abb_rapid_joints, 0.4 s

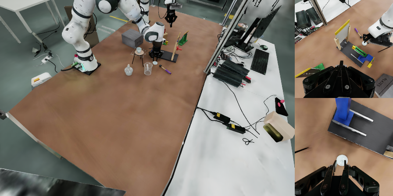R joints 20 35 18 -111 -17 144 -72, 487 -143 39, -1 1 -100, 85 52 0, 30. L joints 12 3 -50 -132 1 159 5, 494 149 254, 32 -29 -90, -68 -74 -1, 0. Camera 860 -1147 876, -22 54 -81, 89 46 7
T_ROB_R: MoveAbsJ [20.1,34.6,17.7,-111.2,-17.2,144.0,-72.2], vmax, fine, tool0;
T_ROB_R: g_MoveTo 30.0;
T_ROB_L: MoveAbsJ [11.6,3.0,-49.7,-132.0,1.2,159.2,5.2], vmax, fine, tool0;
T_ROB_L: g_MoveTo 0.0;

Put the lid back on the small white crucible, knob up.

T_ROB_R: MoveAbsJ [21.1,37.3,16.7,-109.2,-18.2,144.8,-71.9], vmax, fine, tool0;
T_ROB_R: g_MoveTo 29.5;
T_ROB_L: g_MoveTo 0.4;
